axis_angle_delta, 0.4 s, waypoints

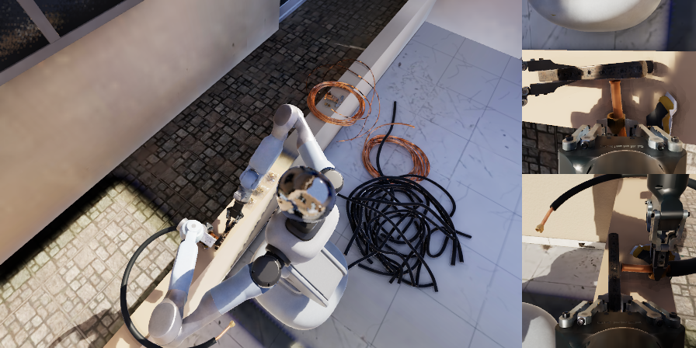R 306 118 36, -7 76 -65, 99 11 2, 17. L 372 184 27, 11 -24 -96, 0 97 -24, 26. Camera -61 317 1385, 28 -37 -89, -80 -61 0

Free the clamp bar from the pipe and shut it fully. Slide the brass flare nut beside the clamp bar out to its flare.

right position: -0.1 0.9 -0.4; rotation: -0.99 -0.09 -0.04 14.4; gripper: 0.0
left position: 0.0 0.0 -0.2; rotation: -0.23 -0.86 -0.45 0.1; gripper: 0.0
